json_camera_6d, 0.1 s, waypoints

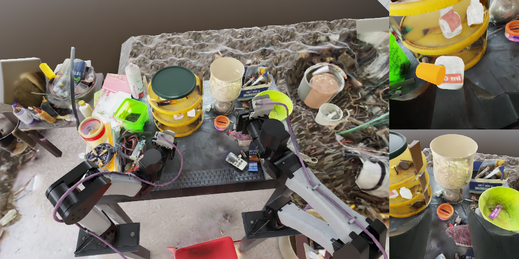R 174 -62 800, -21 -78 58, 97 -21 8, 54. L -107 39 942, 24 -75 61, 96 30 -1, 39. Camera 924, -2 -55 -84
{"right": {"position": [0.174, -0.062, 0.800], "rotation": [-0.060, -0.584, -0.810, 0.975, -0.208, 0.078], "gripper": 0.054}, "left": {"position": [-0.107, 0.039, 0.942], "rotation": [0.176, -0.587, -0.790, 0.955, 0.296, -0.007], "gripper": 0.039}}

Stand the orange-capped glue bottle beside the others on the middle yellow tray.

{"right": {"position": [0.175, -0.062, 0.801], "rotation": [-0.064, -0.581, -0.811, 0.974, -0.212, 0.075], "gripper": 0.054}, "left": {"position": [-0.122, 0.024, 0.937], "rotation": [0.075, -0.590, -0.804, 0.992, 0.126, 0.000], "gripper": 0.025}}
